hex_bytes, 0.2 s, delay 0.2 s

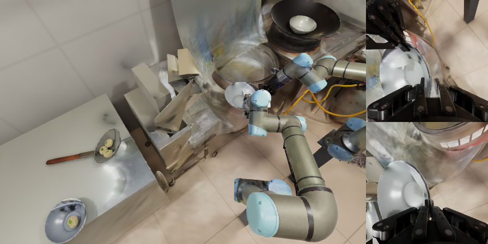R 367 928 771, -49 87 5, 87 50 -5, 5. L 274 923 687, 1 87 49, 0 49 -87, 26. Camera 1122, -7 83 55, 100 9 0

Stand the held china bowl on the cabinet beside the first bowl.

800800800800800800FFF7FE7F97FB800800800FFF
